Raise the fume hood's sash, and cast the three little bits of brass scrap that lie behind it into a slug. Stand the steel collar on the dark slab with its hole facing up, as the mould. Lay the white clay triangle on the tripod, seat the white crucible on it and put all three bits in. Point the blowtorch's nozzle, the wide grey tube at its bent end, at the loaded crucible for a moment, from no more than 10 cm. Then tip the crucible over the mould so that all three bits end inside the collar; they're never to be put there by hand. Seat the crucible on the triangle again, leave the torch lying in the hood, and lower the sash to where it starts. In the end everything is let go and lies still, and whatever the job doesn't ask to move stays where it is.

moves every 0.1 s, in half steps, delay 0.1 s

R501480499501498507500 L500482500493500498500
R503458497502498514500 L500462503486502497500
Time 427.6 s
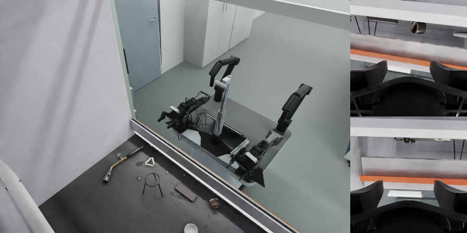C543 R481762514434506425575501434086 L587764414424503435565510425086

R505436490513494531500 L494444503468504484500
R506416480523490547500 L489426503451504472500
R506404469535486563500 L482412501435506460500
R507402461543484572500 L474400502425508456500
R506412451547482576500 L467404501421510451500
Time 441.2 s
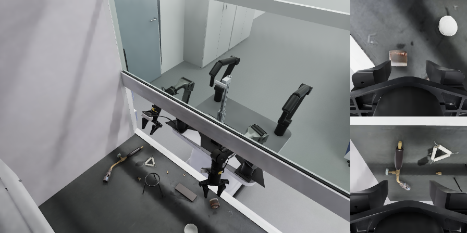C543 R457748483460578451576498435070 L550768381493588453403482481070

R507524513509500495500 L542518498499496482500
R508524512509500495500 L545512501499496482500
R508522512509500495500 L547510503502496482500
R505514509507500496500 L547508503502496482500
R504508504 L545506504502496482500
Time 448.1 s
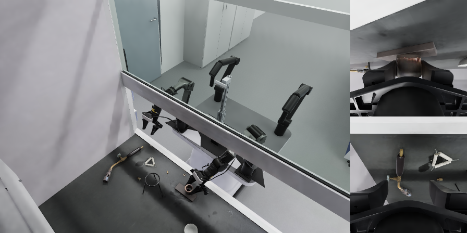C543 R458751484462581454576498435070 L523780396426557465542498409047

L471432492491500525490
L479446495492500521490
L486462497494500514490
L493474498497500508490
L497486500
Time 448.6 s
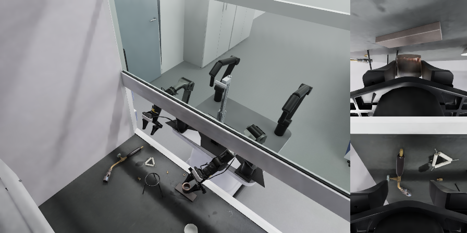C543 R458751484462581454576498435070 L519773395421549463542499409047

L500492500
hold
hold
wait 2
L500508500
L500514500
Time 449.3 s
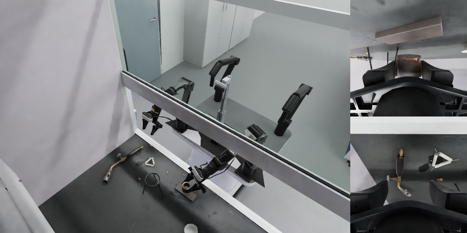C543 R458751484462581454576498435070 L519772395420548463542500409047

L500528503
L500544503499500499490
L501556504
L504560504
L504552504
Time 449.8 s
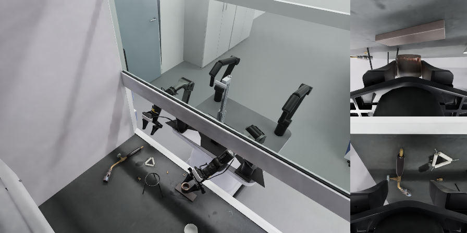C543 R458751484462581454576498435070 L518776395419545463542499409047

L504542504500500497490
L504534502
L504528502
L504524502
L507524502
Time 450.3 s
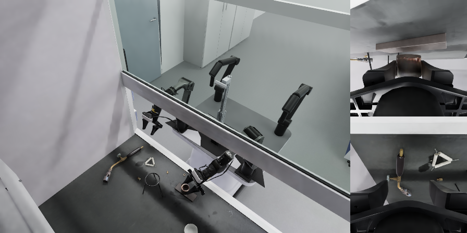C543 R458751484462581454576498435070 L518778396418544462541499409047

L507524502
L507524502
L504520502502500496522
L503512500500500497522
L500504500500500500519
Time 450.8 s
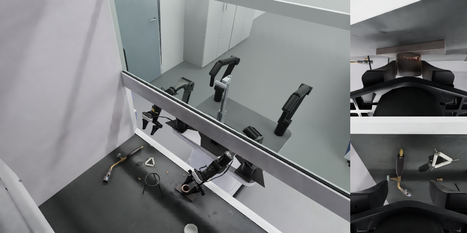C543 R458751484462581454576498435070 L518780396418544462541499409065

L504510502
L504512502
L504512502
L504512502
L504512502
L504510502
L504508502
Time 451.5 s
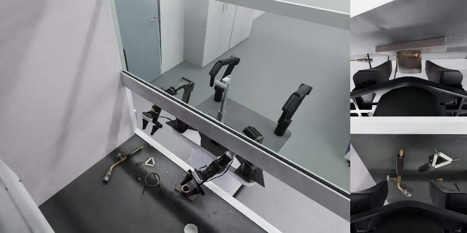C543 R458751484462581454576498435070 L518780396418544462541499409067

L501506501
L501504501
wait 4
L503488500
L506476503
L505424514497502503500
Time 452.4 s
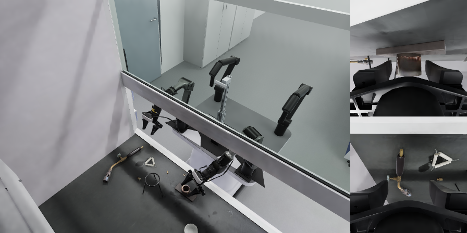C543 R458751484462581454576498435070 L519781396420546463542499409067

L504368524494504508500
L456362558491518505500
L410382585493530498500
L381438601496538490500
L374480603499540484500
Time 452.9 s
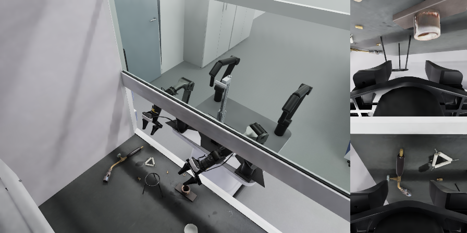C543 R458751484462581454576498435070 L508760407415545473529496404067

L383510594502536484500
L393516588502536487500
L406508578503532492500
L415498573502530496500
L425492566501528499460
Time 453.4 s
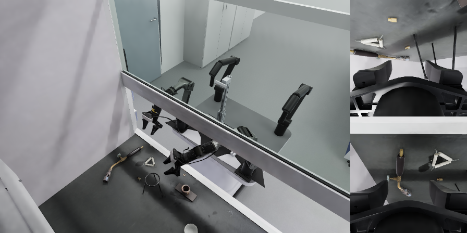C543 R458751484462581454576498435070 L487766423416554492506495400067

L433488563503528500460
L440484559503526503472
L443482556504524504491
L449482554504522504500
L453484552504522504500
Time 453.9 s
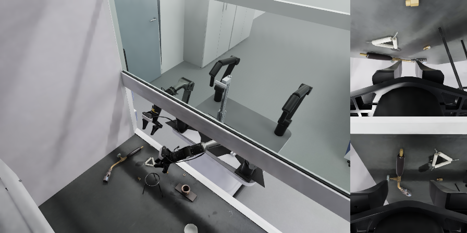C543 R458751484462581454576498435070 L471772434418557507489496401026

L465490547504520504500
L473494542504516504500
L486498532506512503500
L494498525506508500500
L499486520506506503500
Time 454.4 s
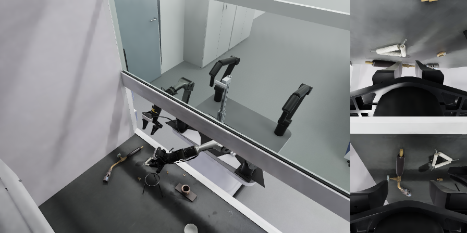C543 R458751484462581454576498435070 L466780438420558514481497402026

L501474518506504503500
L502460517506504506500
L501456516506502506500
L502454514506502506500
L502454514506502506500
L502454514504504507500
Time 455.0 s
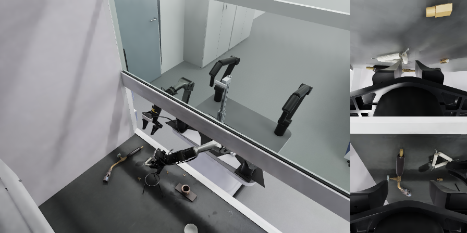C543 R458751484462581454576498435070 L466784439421560515480498402026

L502454514504504507500
L501456513503504506500
L503464511
L501474507
L500488503
